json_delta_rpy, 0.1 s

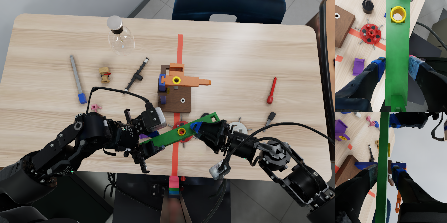R 223 -44 210, 31 91 -27, 25 20 95, 19. L 185 42 202, 0 -63 -77, -87 -38 31, 32. Camera 143 19 762, 22 1 -98, 6 -100 0

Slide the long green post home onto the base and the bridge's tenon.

{"right": {"grip": 0.23}, "left": {"grip": 0.00}}
